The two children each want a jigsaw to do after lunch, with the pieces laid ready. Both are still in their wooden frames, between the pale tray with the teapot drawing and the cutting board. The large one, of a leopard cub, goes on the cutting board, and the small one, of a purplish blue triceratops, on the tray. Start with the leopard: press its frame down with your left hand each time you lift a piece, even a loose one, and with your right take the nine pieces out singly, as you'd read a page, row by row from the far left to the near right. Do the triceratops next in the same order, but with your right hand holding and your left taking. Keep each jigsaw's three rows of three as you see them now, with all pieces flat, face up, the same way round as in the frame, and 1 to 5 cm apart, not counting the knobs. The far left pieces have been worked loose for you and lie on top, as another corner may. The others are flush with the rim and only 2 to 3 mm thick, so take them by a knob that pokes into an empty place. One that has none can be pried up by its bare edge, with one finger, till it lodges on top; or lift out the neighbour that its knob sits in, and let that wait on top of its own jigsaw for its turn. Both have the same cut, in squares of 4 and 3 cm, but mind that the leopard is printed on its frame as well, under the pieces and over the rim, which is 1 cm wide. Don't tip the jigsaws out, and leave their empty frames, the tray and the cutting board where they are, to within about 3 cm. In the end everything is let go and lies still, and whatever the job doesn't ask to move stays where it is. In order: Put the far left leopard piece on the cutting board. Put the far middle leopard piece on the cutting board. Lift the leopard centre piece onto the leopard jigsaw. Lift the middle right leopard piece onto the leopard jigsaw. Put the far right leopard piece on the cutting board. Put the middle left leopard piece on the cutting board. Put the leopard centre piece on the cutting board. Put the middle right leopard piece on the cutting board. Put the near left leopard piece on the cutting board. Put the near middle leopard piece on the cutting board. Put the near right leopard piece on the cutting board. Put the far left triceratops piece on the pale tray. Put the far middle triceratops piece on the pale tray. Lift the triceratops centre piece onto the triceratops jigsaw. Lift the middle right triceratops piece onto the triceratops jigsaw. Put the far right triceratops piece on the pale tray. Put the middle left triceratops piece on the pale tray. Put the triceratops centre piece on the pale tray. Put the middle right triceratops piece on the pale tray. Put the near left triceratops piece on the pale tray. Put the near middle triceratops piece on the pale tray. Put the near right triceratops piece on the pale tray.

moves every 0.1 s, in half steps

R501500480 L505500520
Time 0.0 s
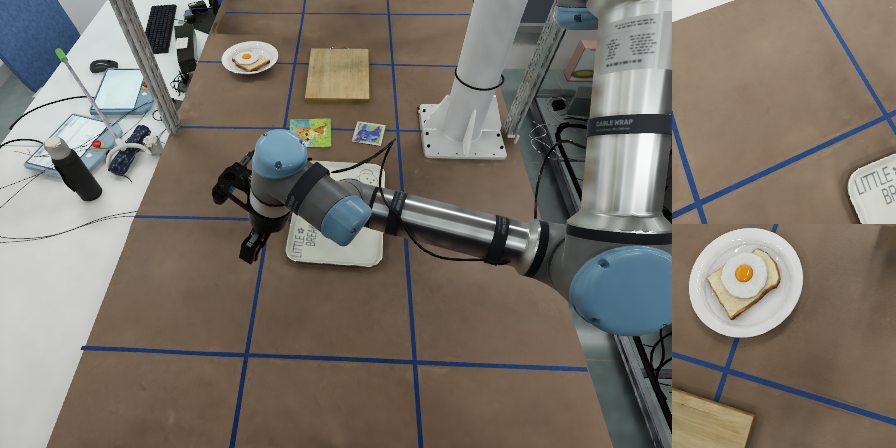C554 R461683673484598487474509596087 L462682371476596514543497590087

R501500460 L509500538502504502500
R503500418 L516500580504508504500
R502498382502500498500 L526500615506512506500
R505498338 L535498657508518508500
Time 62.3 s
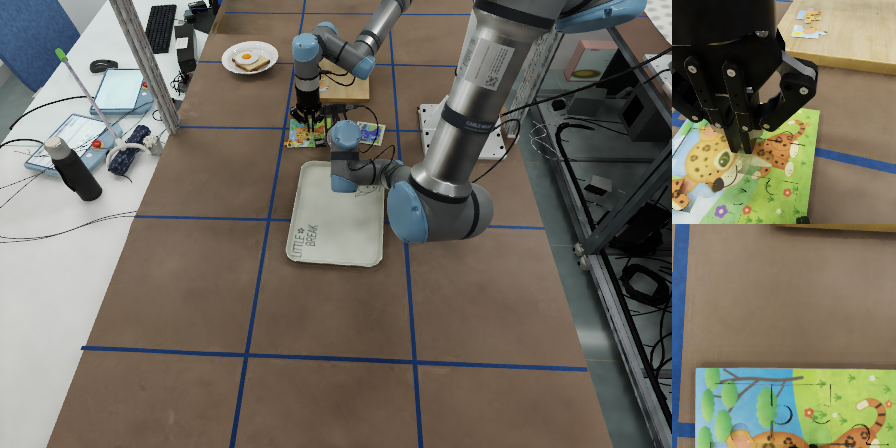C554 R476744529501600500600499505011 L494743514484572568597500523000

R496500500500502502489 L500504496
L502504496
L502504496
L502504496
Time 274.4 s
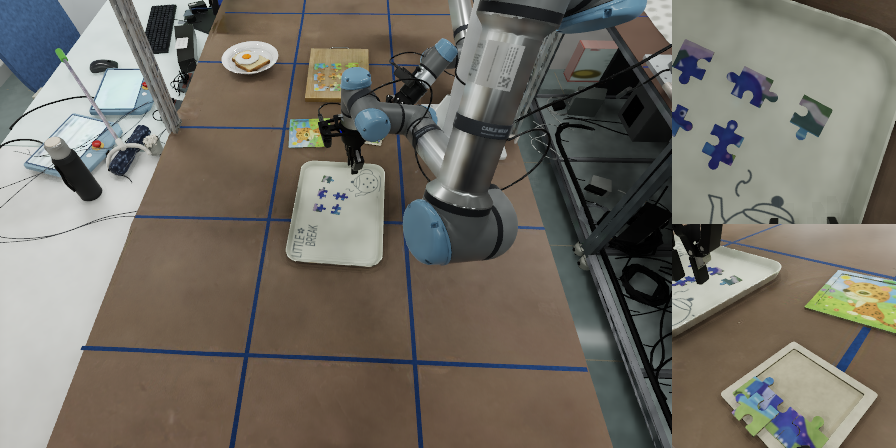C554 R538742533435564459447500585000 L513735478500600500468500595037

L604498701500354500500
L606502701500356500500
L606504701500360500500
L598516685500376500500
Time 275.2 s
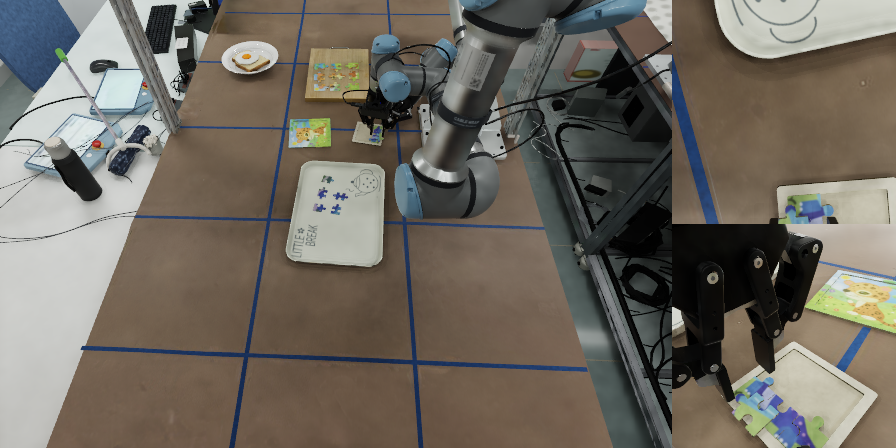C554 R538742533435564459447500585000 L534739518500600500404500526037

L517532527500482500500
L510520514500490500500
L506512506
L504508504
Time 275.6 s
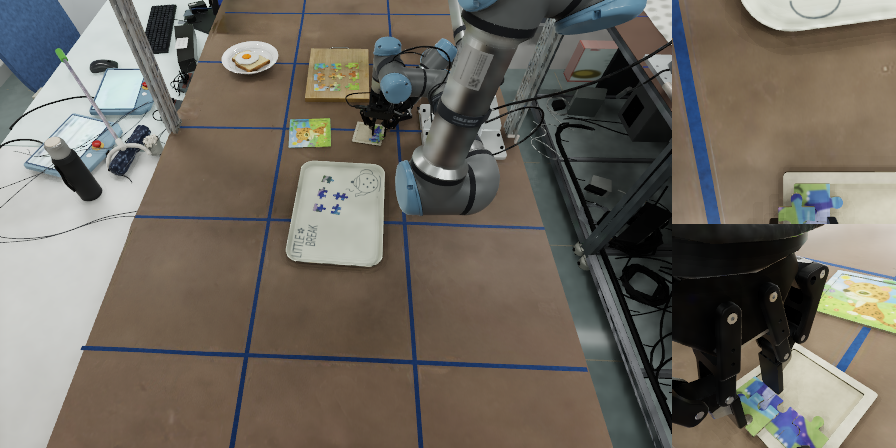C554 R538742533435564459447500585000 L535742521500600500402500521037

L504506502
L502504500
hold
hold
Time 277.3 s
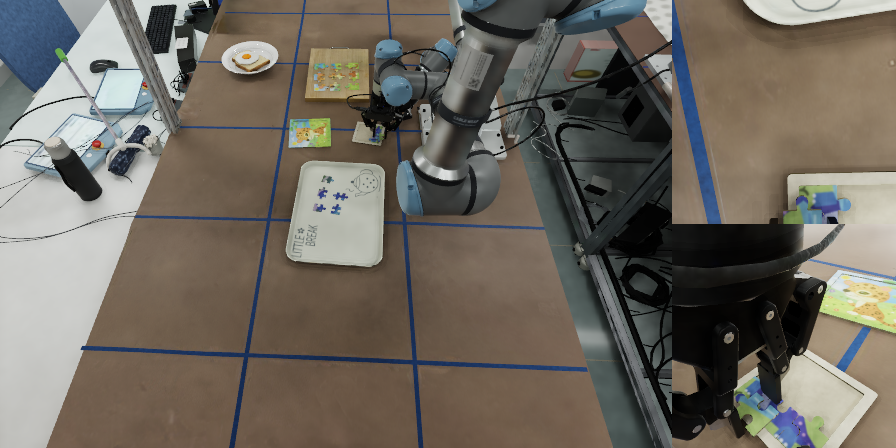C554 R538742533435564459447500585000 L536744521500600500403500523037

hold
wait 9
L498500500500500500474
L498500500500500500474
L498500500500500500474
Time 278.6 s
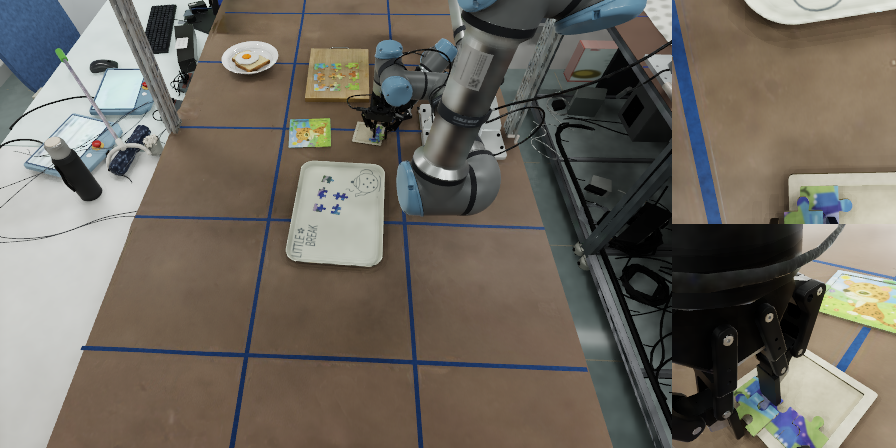C554 R538742533435564459447500585000 L536744521500600500403500523031

hold
L500500500500500500486
L500500500500500500486
L500500500500500500486
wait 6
L500492500
L500486500
L500478500
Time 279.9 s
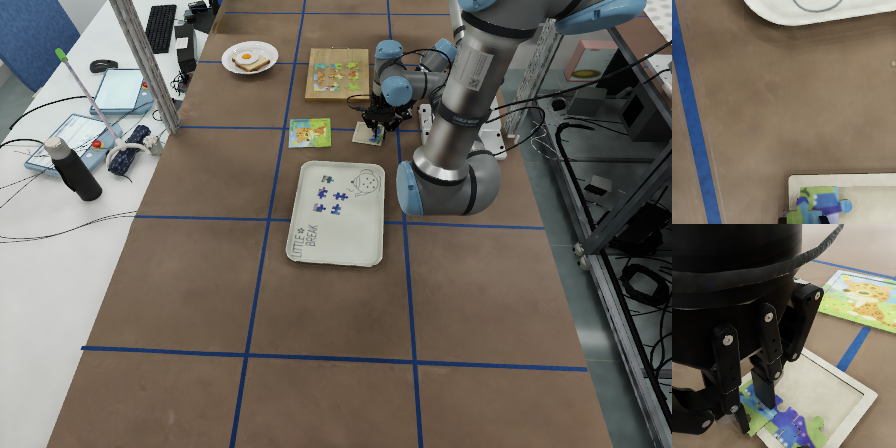C554 R538742533435564459447500585000 L536744521500600500403500523025

L500472500
L500478500
L500484500
L500490500
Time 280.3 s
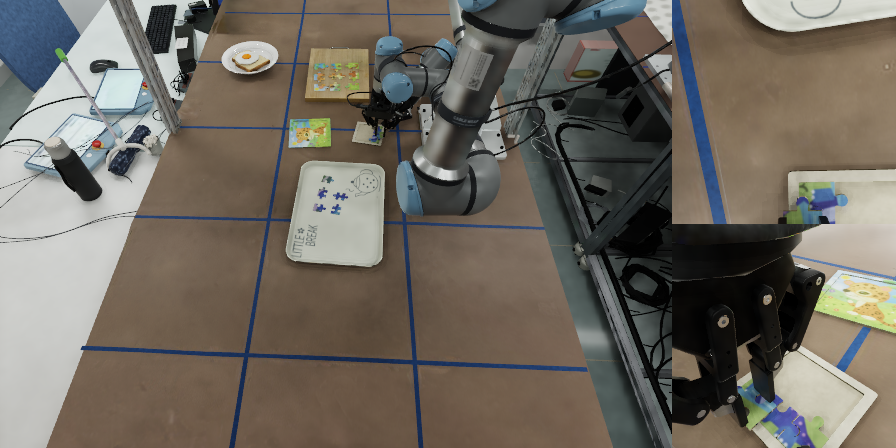C554 R538742533435564459447500585000 L536741521500600500403500523025

L500494500
L500496500
hold
hold
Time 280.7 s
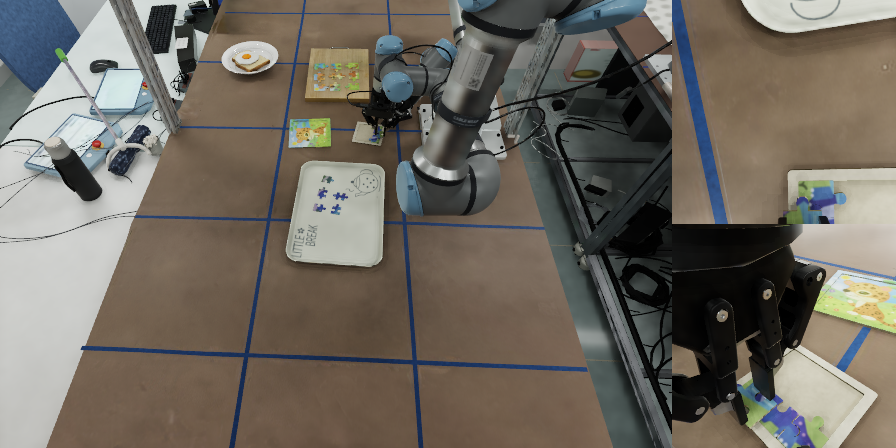C554 R538742533435564459447500585000 L536740521500600500403500523025

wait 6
L496486494
L492470486
L471464453
L454462423
L428470382
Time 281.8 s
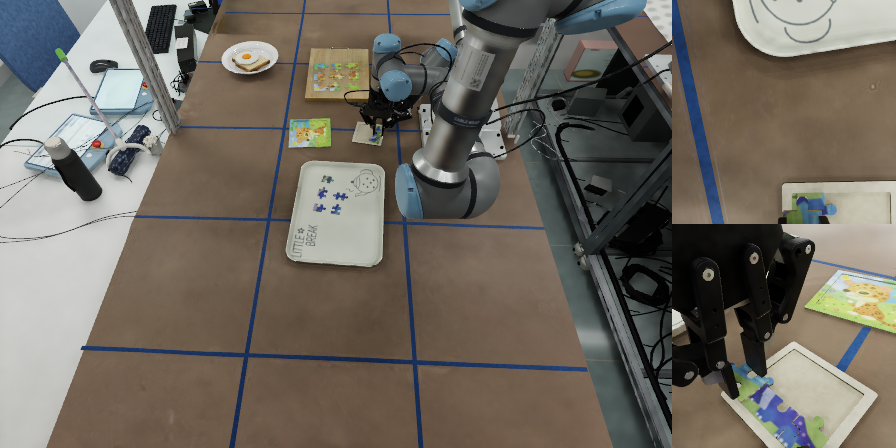C554 R538742533435564459447500585000 L533737516500600500403500523025

L411480351
L397488327500498500490
L390492313
L388498309
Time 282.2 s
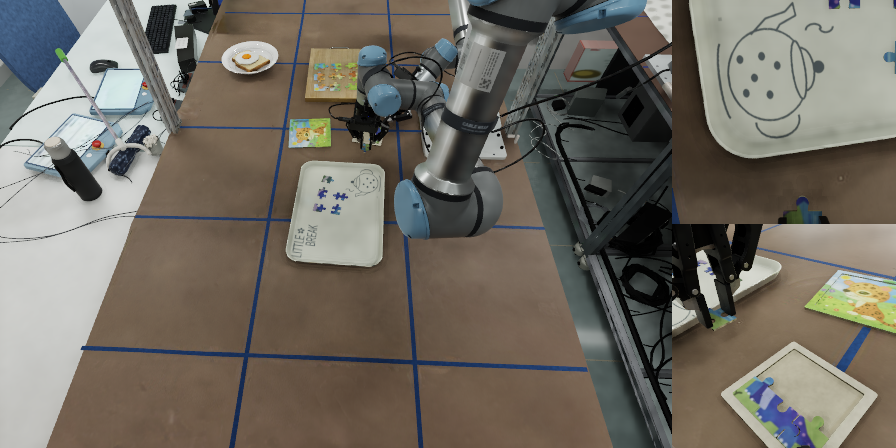C554 R538742533435564459447500585000 L521735496500600500403500522025

L388502309
L401520333
L415534355500498500490
L441544398
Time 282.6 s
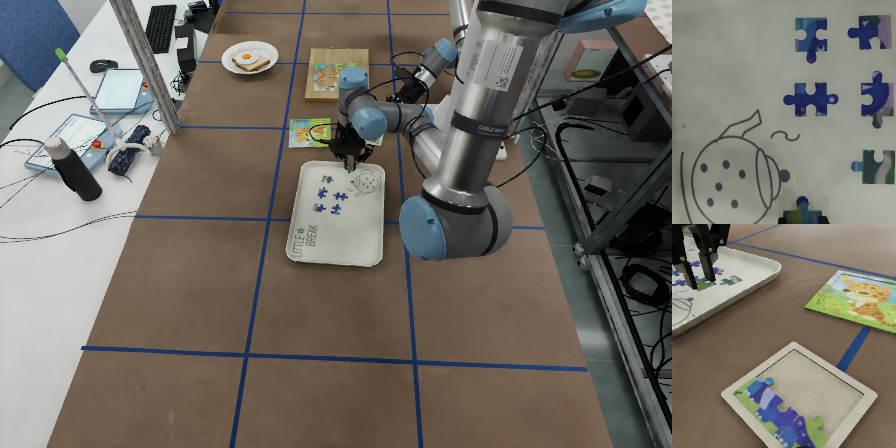C554 R538742533435564459447500585000 L509737476500600500402500522025

L462552431
L479542461
L487532478
L494522488
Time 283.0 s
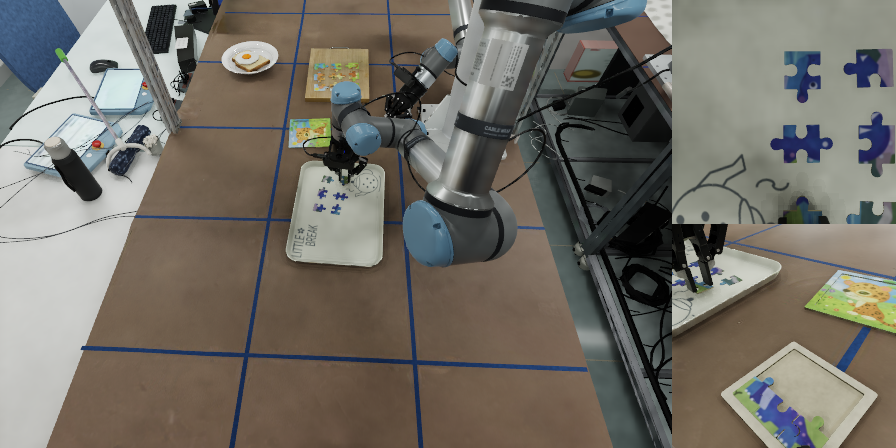C554 R538742533435564459447500585000 L506742469500600500402500521025

L496514494
L498508498500500500514
L500504498500500500511
L500502500500500500511
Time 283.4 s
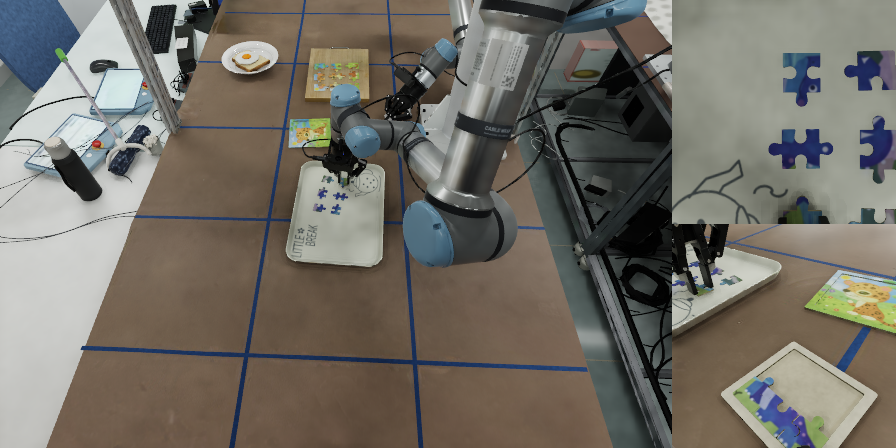C554 R538742533435564459447500585000 L505743469500600500402500521029

L500502500500500500511
hold
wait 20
L500488500
L500478502500502500500
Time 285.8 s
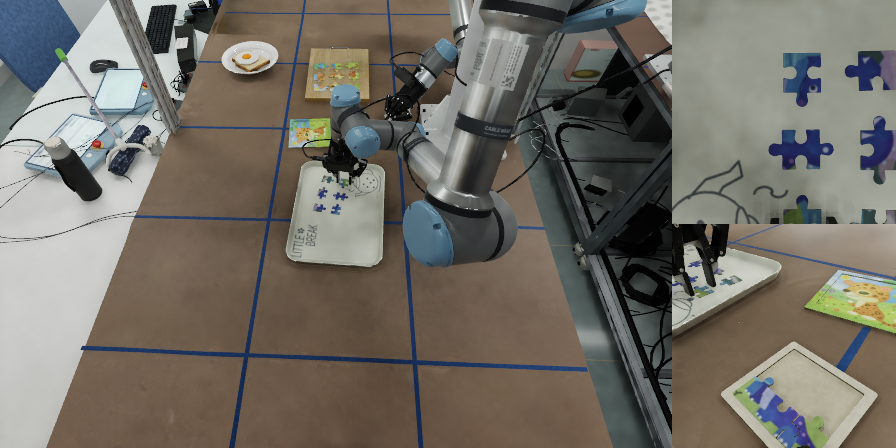C554 R538742533435564459447500585000 L505743469500600500402500521036

L506464514500516500500
L511452526500530500500
L522452553500552500500
L530454579500572500500
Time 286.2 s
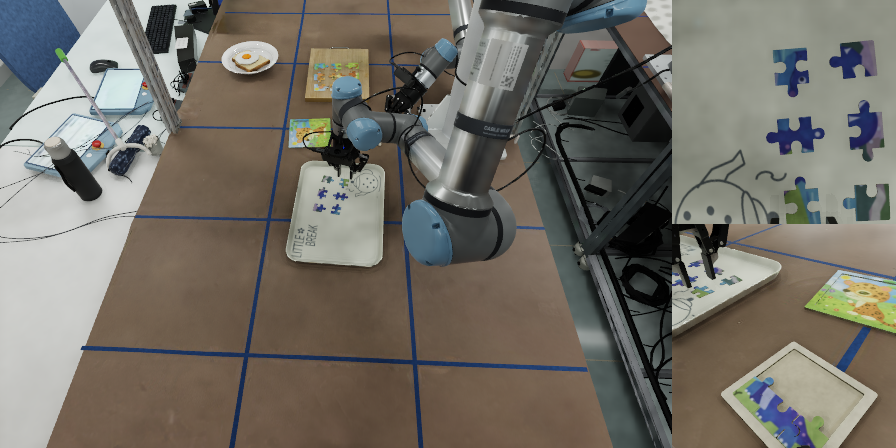C554 R538742533435564459447500585000 L507738472500600500405500532036

L543466605500594500477
L552476624500608500477
L558486638500622500477
L563492646500630500490
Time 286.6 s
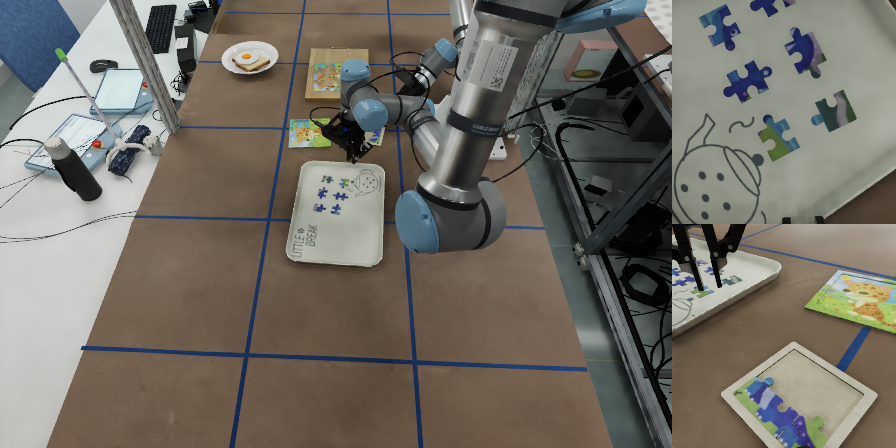C554 R538742533435564459447500585000 L512735486500600500427500568016

L563498650500634500493
L565500650500634500500
L561506644500628500500
L558510636500622500500
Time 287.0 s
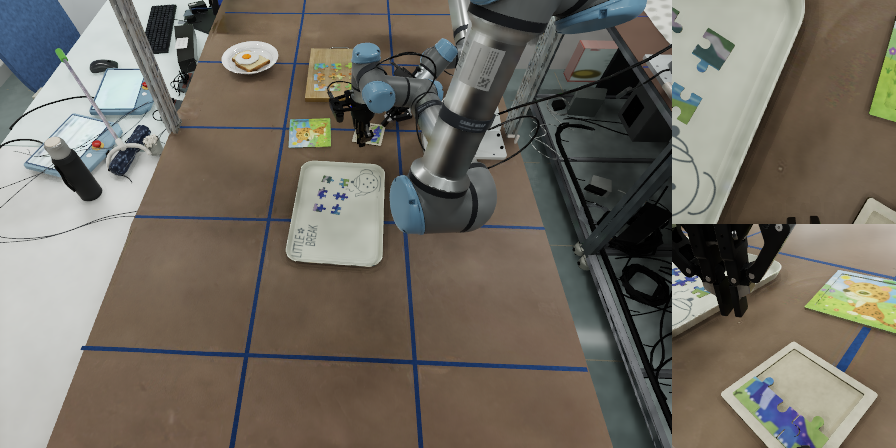C554 R538742533435564459447500585000 L520735504500600500474500597013

L550522615500604500500
L541532597498590500500
L528540567498564500500
L519542543498544500500
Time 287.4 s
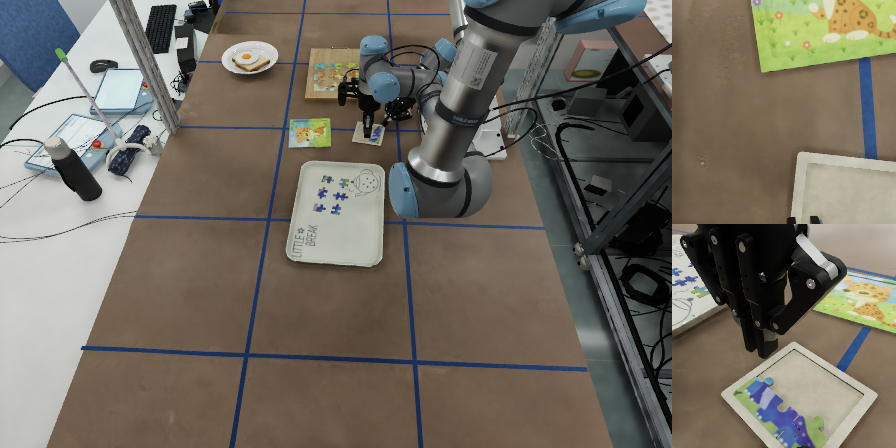C554 R538742533435564459447500585000 L525738516500600500512500599013

L511534526500526500500
L506524514500514500500
L502514506500508500500
L500508504
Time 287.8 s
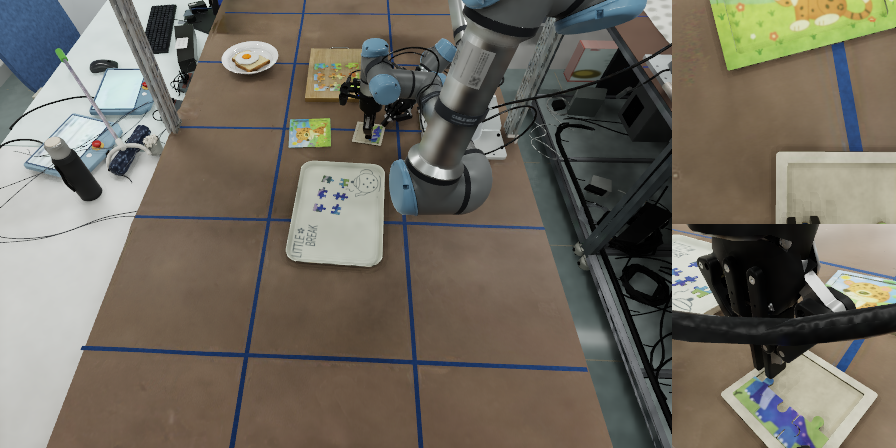C554 R538742533435564459447500585000 L526741518500600500521501598013

L500504502
hold
hold
hold
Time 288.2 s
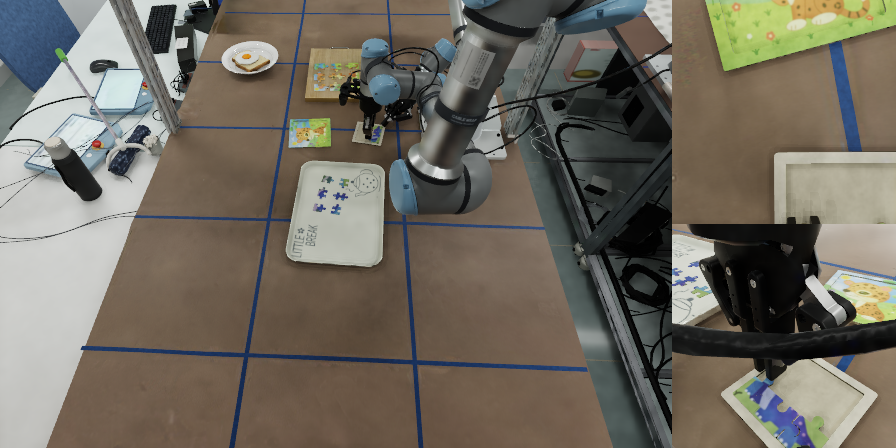C554 R538742533435564459447500585000 L526742518500600499521501598013

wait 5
L498506502
L496512504
L496514504
L498514502
L498512502
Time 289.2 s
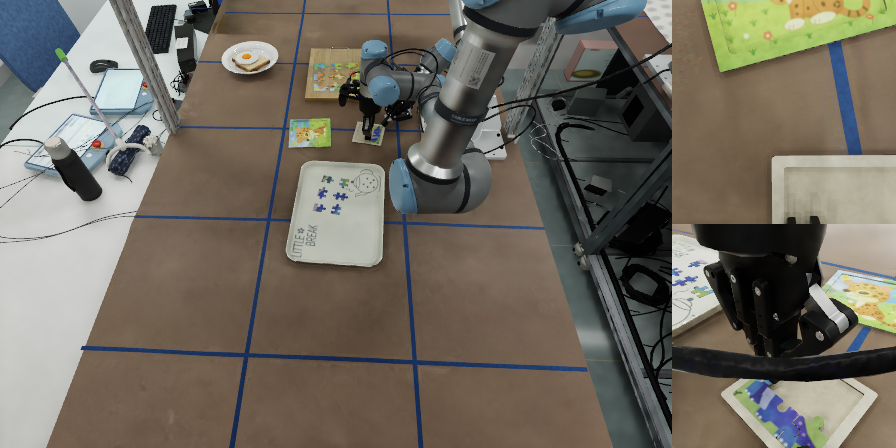C554 R538742533435564459447500585000 L526743519500600499522501598013

L500510500
L500506500
L500504500
hold
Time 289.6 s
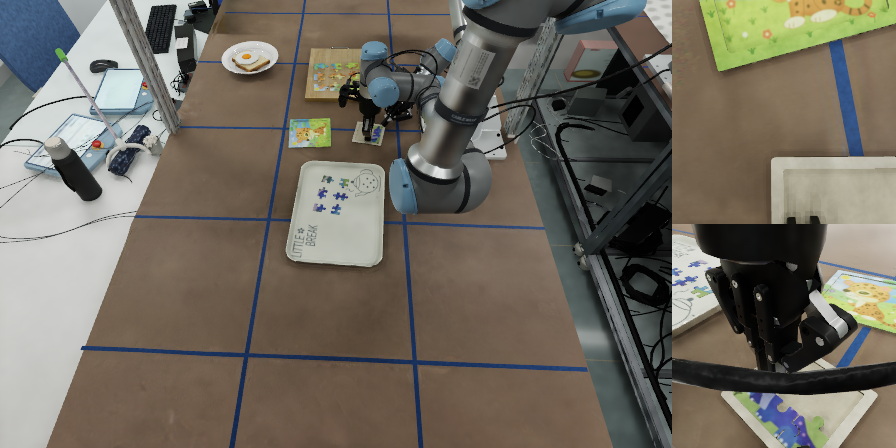C554 R538742533435564459447500585000 L526744519500600499521501598013

hold
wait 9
L500500500500500500487
L500500500500500500487
L500500500500500500487
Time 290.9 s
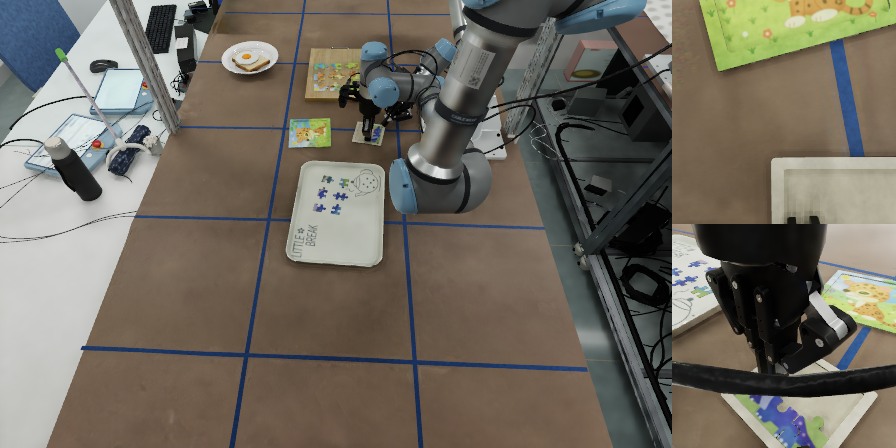C554 R538742533435564459447500585000 L526744519500600499521501598010

hold
R500502502 L500500500500500500493
R500502502 L500500500500500500493
R500504502 L500500500500500500493
R500502502
R500502502
R500502502
R500502502
R500504502
R500504502
R500502502 L500494500
R500502502 L500486500
R500502502 L500480500
R500504502 L500474500
